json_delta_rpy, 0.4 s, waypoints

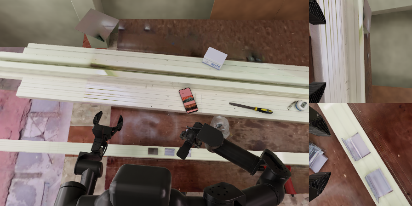R 321 -232 90, 4 -5 -100, 54 84 -2, 69. L 472 210 130, 95 -19 -26, -19 -98 1, 105. Camera 68 -34 1298, 37 0 -93, 1 -100 0

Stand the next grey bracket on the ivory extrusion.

{"right": {"position": {"x": 49.5, "y": -13.2, "z": -19.2}, "rotation": {"roll": -1.2, "pitch": -3.2, "yaw": -31.9}}}
